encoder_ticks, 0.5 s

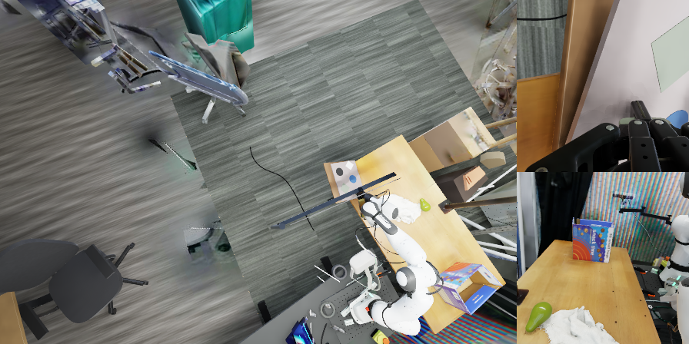R joints 47 38 28 -106 48 169 19, 216 712 56, -18 60 -78, 4 80 60, 0. Camera -487 756 2015, 8 18 -98, 91 -41 0
2581,2481,2369,841,2590,3966,2261,0

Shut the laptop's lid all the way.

2579,2524,2393,841,2606,4018,2229,0
